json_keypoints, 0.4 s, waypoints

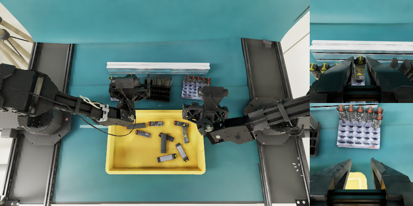R 48 -164 115, 68 -7 -73, -7 -100 2, 31. L 164 111 108, 93 -1 -36, 0 -100 3, 19. Camera -158 24 806, 29 -1 -96, 0 -100 1
{"right": {"points": [-33.4, -155.9, 203.6, 49.5, -138.5, 114.9, 45.8, -189.0, 116.0]}, "left": {"points": [52.3, 112.1, 151.5, 164.2, 91.3, 108.8, 164.2, 130.2, 107.6]}}

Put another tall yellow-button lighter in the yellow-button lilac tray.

{"right": {"points": [-33.3, -156.0, 203.6, 49.6, -137.8, 114.9, 45.8, -189.7, 115.9]}, "left": {"points": [52.6, 112.3, 147.7, 164.5, 99.5, 104.6, 164.4, 123.9, 104.0]}}
